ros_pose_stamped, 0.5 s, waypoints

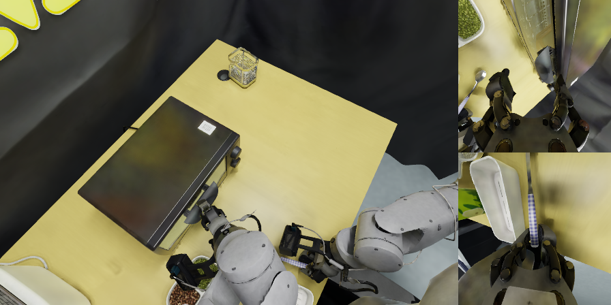R 168 -50 43, 18 37 -91, 13 -93 -35, 15. L 426 2 185, 54 -19 -82, 77 -28 57, 83. Camera 327 67 765, 25 -36 -90, -83 -56 0
right_pose: {position: {x: 0.1680, y: -0.0498, z: 0.0433}, orientation: {x: -0.977, y: -0.046, z: -0.101, w: 0.185}}
right_gripper: {position: 0.0151}
left_pose: {position: {x: 0.4256, y: 0.0018, z: 0.1846}, orientation: {x: 0.781, y: 0.548, z: 0.174, w: 0.246}}
left_gripper: {position: 0.0831}

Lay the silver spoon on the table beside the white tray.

right_pose: {position: {x: 0.1613, y: -0.0456, z: 0.0275}, orientation: {x: -0.977, y: -0.047, z: -0.097, w: 0.184}}
right_gripper: {position: 0.0000}
left_pose: {position: {x: 0.4257, y: 0.0020, z: 0.1847}, orientation: {x: 0.781, y: 0.547, z: 0.175, w: 0.245}}
left_gripper: {position: 0.0841}
